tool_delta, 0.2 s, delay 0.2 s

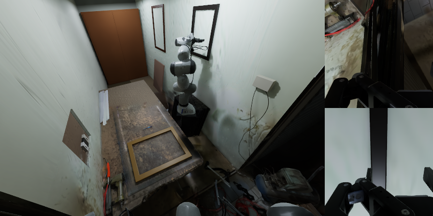R 436 279 1543, 90 6 43, -43 0 90, 77. L -288 612 -8, -46 89 3, -12 -3 -99, 87. Camera 1001, -4 64 77, 100 6 0

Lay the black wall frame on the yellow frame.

R467472572503494500498
